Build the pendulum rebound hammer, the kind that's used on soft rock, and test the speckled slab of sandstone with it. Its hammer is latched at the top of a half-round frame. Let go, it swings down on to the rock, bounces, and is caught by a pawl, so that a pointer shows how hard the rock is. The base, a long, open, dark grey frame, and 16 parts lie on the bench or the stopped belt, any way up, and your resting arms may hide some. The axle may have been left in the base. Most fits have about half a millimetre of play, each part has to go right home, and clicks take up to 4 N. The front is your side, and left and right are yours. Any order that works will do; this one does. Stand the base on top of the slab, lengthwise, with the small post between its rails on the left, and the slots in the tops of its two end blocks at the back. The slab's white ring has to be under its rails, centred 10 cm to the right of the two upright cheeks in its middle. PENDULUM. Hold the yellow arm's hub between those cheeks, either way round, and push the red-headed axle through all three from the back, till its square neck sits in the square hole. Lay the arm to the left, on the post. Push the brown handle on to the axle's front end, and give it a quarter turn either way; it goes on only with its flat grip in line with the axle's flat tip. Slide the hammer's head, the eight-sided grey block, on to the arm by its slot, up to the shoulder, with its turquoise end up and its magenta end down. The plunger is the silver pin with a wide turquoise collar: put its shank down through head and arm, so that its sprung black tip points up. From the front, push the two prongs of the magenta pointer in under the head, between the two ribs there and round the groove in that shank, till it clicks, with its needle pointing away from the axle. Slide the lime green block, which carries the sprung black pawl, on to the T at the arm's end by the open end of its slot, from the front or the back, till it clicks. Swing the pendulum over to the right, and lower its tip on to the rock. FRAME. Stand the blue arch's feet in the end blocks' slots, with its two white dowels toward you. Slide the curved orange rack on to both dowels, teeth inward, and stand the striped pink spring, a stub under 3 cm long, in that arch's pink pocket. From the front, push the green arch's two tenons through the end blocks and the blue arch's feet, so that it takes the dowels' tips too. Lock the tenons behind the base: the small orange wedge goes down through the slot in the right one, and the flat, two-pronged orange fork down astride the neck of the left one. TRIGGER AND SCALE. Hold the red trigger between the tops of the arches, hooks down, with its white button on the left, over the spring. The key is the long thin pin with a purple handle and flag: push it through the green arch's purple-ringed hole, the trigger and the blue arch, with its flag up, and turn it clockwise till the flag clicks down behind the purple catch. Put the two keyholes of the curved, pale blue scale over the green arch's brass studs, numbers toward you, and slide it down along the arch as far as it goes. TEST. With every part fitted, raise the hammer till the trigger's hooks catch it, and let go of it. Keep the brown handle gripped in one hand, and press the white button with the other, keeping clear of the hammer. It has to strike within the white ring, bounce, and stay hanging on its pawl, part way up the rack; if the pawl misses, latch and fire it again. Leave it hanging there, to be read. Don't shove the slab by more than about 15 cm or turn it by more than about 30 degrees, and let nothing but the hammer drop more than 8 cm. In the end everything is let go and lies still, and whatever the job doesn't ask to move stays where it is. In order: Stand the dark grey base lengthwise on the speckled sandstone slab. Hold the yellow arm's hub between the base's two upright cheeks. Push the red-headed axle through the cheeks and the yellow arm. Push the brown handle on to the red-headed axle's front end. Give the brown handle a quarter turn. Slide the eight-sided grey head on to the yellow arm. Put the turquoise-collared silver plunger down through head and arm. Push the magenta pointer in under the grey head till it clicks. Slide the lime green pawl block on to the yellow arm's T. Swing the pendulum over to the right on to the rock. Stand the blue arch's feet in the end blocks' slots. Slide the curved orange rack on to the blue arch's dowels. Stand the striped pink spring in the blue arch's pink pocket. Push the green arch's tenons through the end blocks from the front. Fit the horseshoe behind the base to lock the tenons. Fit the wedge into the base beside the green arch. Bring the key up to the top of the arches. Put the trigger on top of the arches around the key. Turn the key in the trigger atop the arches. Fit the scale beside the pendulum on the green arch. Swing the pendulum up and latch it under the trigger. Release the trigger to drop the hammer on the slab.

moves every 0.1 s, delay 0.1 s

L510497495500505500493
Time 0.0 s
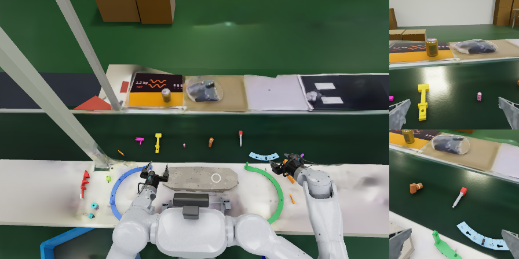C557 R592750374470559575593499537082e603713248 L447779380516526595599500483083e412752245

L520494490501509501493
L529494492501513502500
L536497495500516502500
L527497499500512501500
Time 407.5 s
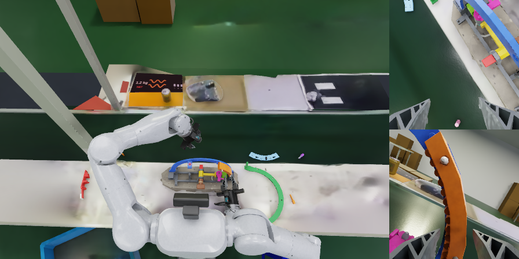C557 R538787366499499600590457501029e599745274 L494759400531594511442528423046e417675347

L489516513503508505500
L486520519506512506500
L489516514504508504500
L490516514503508505500
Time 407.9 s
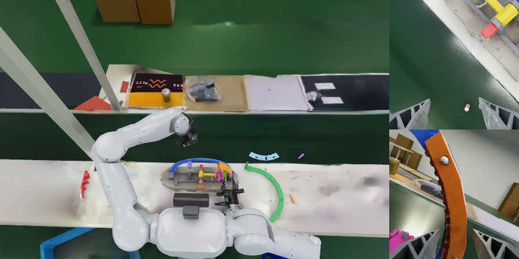C557 R538787366499499600590457501029e599745274 L490765406526596513431528433046e419677349

L486519520505512507500
L489516514503508505500e503510506
L490517513503509505500e503512506
L489521518505513506500
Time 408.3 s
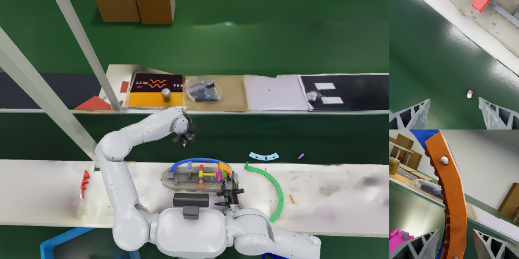C557 R538787366499499600590457501029e599745274 L485771413520597516420526446046e422680351

L487529519506514508500
L487532516505514508500
L490534512504515509500
L491536510504515509500
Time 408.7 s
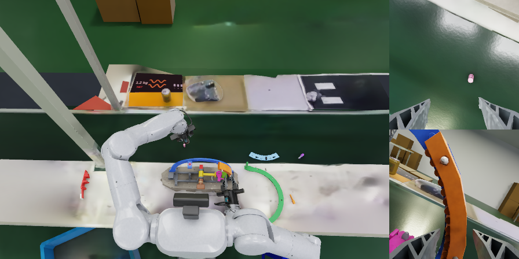C557 R538787366499499600590457501029e599745274 L480783420513597521408519467046e426685354

L496523504502509505500
L495524503501508506500
L495528508503512507500
L497525503502509505500e507516505
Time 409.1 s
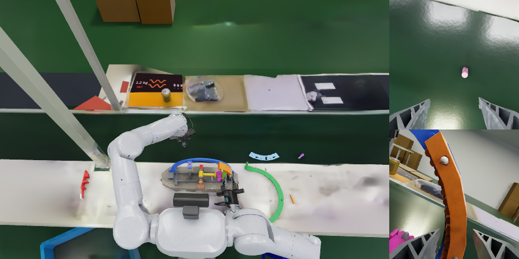C557 R538787366499499600590457501029e599745274 L478793423507597523402512483046e430690356

L497521502501507505500
L498519505501508505500
L498521504501508505500
L498517503501506504500
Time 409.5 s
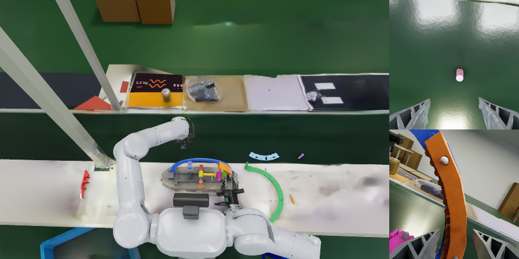C557 R538787366499499600590457501029e599745274 L477801425503597525400505494046e434695358

L499514501500504503500
L499511501500502502500
L499510501500502501500
L499509502
